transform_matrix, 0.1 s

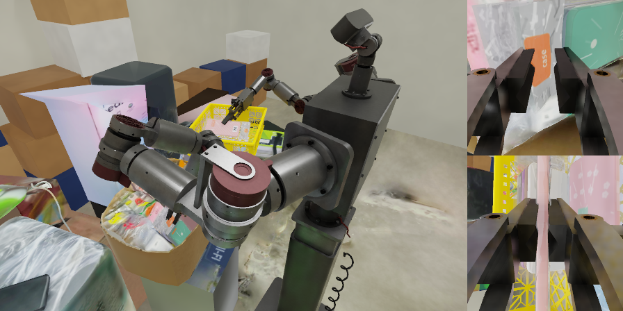R 521 -200 113, 12 87 -47, 20 -49 -85, 6. L 388 290 -25, 30 26 -92, -91 -23 -36, 16. Camera -179 703 704, 48 -67 -56, -81 -58 0
right matrix: 0.973 0.197 0.122 0.521 -0.010 -0.489 0.872 -0.200 0.231 -0.850 -0.474 0.113; gripper: 0.006
left matrix: 0.303 -0.905 0.297 0.388 -0.939 -0.229 0.258 0.290 -0.165 -0.357 -0.919 -0.025; gripper: 0.016

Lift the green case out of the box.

right matrix: 0.974 0.192 0.118 0.522 -0.008 -0.494 0.869 -0.198 0.225 -0.848 -0.480 0.102; gripper: 0.000
left matrix: 0.311 -0.931 0.194 0.384 -0.937 -0.266 0.224 0.289 -0.157 -0.251 -0.955 -0.023
